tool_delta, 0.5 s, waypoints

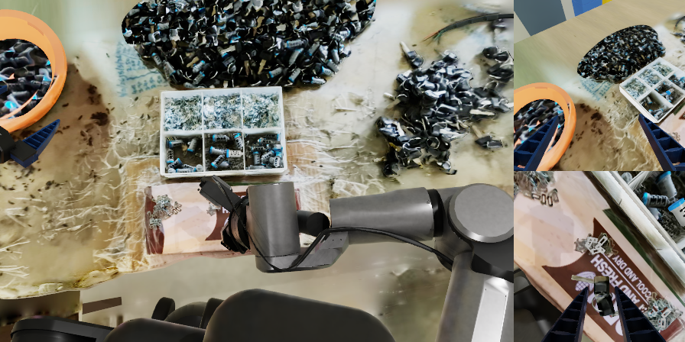R -27 924 102, -21 96 16, 59 0 81, 34. L -363 701 252, 42 61 67, 84 1 -54, 101. Camera 942, 0 98 21, 100 0 0

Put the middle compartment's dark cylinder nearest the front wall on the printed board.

R509500471500500500501
